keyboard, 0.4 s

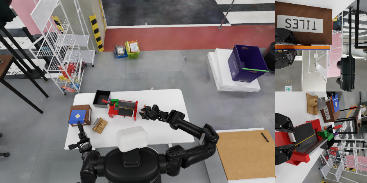R 29 1218 581, -77 47 44, 50 0 87, 27. L -535 1307 511, -43 0 90, 0 -100 0, 10. Camera 1424, 0 84 55, 100 0 0

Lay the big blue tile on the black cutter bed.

L> d2 r12 s5 x10
